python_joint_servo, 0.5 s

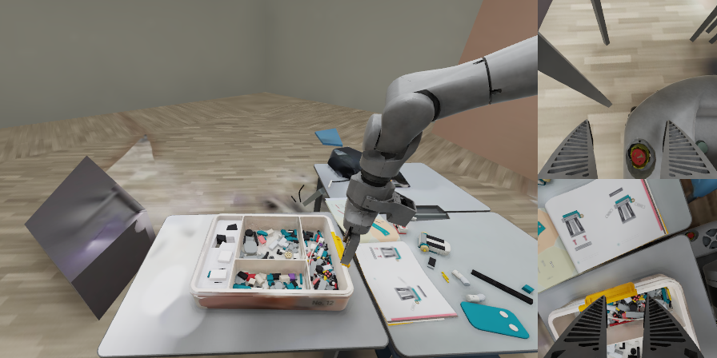R joints 81 -41 -136 -116 -93 58 -17, 460 -181 126, 10 3 -99, -94 33 -9, 63. L joints 100 3 -5 -137 -2 66 -5, 204 265 -207, 35 0 -94, 0 -100 0, 119. Base. Camera 43 24 590, 86 1 -51, 2 -100 0
right.servo_j([1.410, -0.714, -2.368, -2.032, -1.621, 1.007, -0.296])
right.gripper.move(0.063)
left.servo_j([1.749, 0.047, -0.096, -2.385, -0.029, 1.155, -0.082])
left.gripper.move(0.119)
base.move(0.000, 0.000, 0.000)

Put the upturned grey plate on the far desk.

right.servo_j([1.328, -0.572, -2.281, -1.974, -1.549, 0.984, -0.246])
right.gripper.move(0.065)
base.move(0.000, 0.000, 0.001)
